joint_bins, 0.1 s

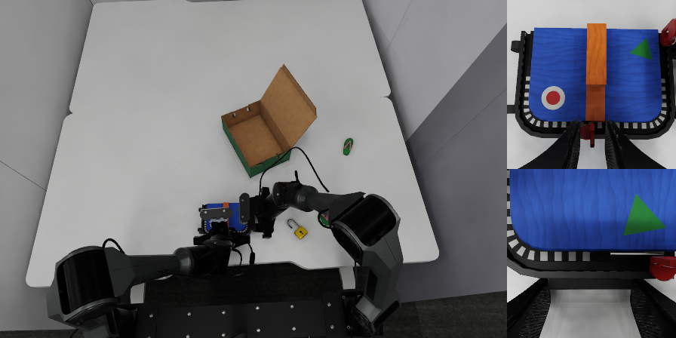R joints 35 113 -55 32 28 -82, 262 -54 18, 1 34 -94, 100 -2 0, 58. L joints -68 103 -50 47 40 -104, 213 38 65, 47 -1 -88, -2 -100 0, 18. Camera -21 -36 939, 44 -2 -90, -5 -100 -1

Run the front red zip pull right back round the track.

128 128 129 129 127 127 141 128 128 128 128 128 128 47
